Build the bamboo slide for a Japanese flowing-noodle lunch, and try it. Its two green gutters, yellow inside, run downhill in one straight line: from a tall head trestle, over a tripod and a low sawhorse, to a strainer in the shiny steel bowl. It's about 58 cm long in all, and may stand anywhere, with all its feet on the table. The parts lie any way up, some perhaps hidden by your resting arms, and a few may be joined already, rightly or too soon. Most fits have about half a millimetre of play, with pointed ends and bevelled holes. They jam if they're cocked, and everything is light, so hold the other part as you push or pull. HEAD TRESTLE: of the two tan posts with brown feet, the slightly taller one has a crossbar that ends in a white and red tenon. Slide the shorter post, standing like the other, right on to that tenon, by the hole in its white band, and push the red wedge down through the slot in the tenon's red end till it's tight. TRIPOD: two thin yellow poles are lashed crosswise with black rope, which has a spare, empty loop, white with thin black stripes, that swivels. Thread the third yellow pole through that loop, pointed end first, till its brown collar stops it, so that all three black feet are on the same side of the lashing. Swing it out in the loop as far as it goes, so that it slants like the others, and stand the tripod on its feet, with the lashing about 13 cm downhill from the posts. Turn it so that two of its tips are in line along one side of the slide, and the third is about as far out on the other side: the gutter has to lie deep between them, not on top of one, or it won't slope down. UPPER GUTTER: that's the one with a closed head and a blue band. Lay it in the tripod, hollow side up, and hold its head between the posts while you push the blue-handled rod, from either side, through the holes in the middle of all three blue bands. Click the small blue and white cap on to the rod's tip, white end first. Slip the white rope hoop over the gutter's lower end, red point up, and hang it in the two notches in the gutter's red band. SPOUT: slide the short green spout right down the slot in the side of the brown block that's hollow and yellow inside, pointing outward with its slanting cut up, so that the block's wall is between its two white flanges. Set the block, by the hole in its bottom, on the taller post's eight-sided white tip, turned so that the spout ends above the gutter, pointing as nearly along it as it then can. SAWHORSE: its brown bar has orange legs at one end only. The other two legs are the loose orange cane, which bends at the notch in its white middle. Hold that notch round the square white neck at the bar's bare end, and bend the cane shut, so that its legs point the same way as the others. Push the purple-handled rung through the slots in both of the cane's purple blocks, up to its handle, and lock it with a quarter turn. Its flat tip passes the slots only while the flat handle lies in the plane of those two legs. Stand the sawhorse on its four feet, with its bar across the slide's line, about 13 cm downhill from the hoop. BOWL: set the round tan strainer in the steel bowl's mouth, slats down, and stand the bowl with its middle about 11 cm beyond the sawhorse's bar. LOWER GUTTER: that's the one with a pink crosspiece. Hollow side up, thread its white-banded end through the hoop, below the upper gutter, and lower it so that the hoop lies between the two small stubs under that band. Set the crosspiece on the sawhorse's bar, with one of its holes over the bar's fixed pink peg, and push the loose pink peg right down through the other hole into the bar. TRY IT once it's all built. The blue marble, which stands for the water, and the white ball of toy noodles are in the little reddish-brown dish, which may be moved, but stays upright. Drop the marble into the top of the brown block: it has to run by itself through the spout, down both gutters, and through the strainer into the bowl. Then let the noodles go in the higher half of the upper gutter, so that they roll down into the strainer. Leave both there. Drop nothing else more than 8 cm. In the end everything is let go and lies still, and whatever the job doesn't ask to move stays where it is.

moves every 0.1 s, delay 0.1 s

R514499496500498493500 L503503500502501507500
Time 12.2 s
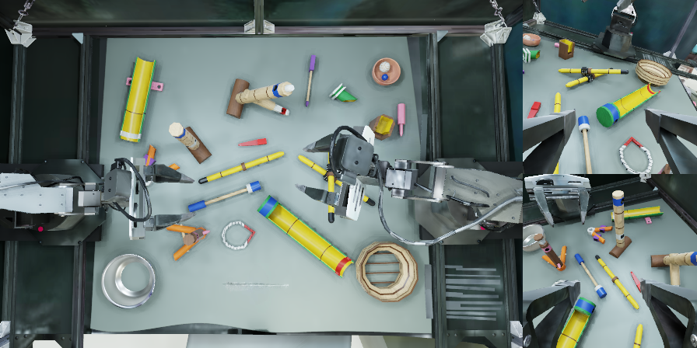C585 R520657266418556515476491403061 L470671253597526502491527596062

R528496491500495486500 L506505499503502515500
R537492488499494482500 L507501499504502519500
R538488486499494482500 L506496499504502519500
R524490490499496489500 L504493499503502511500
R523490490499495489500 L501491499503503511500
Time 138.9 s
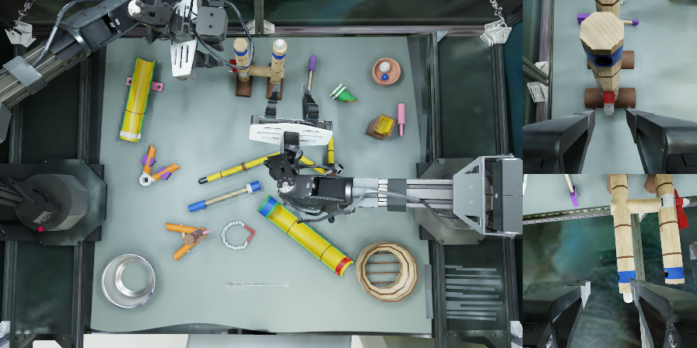C585 R518668307502546589600508494040 L482680327558582498506498600026

R520515469484499507500
R518514472486499506500
R518515470486499506500
R521517469485499507500
R518515471486499506500
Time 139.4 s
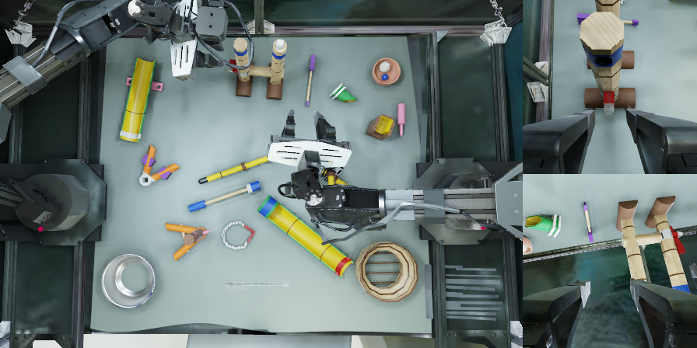C585 R525674295495564577599516493040 L482680327558582498506498600026

R519516470485499506500
R520517469484499506500
R518516471486499506500
R519517470485499506500
R521519468484499506500
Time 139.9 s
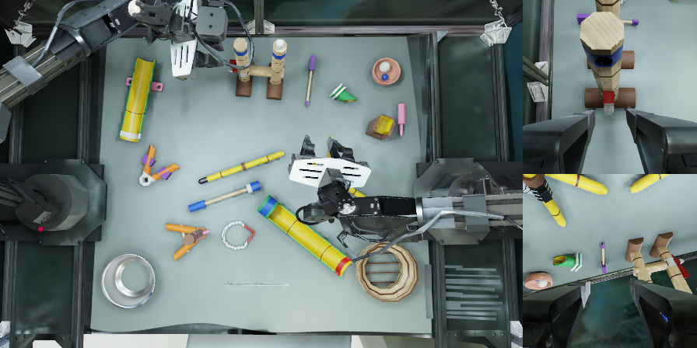C585 R533680283488578562597522491040 L482680327558582498506498600026

R518516471486499505500
R519517470485499505500
R521519467484499506500
R519518471485500505500
R516517473487500504500
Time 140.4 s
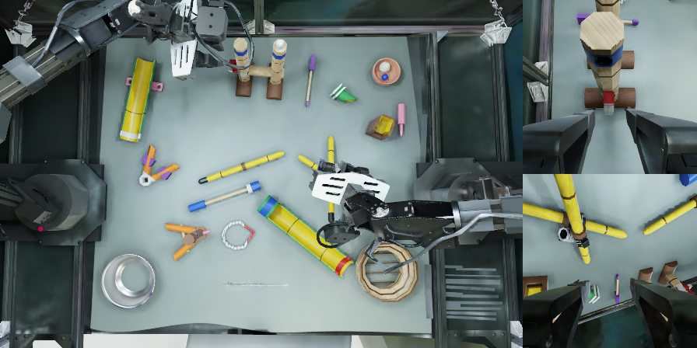C585 R540686270479588543595529489040 L482680327558582498506498600026

R515517477488500504500
R513516479489500504500
R512514482490500503500
R509512487493501501500
R506512491495501500500
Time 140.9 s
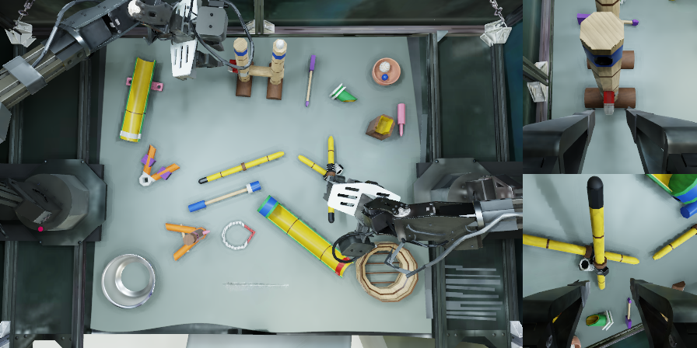C585 R544690263473591530594532485040 L482680327558582498506498600026

R504514495497501500500
R504515496
R503515497497501500500
R504516497497500499500
R504516497497501499500
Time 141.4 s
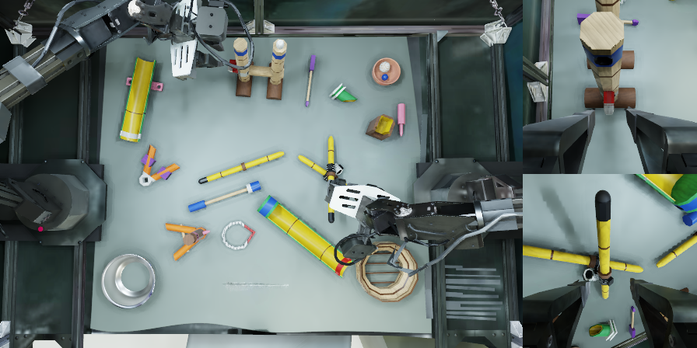C585 R544693261471592527593534485040 L482680327558582498506498600026

R505514499498501498500
R504511500
R504508500
R505508500
R504508500
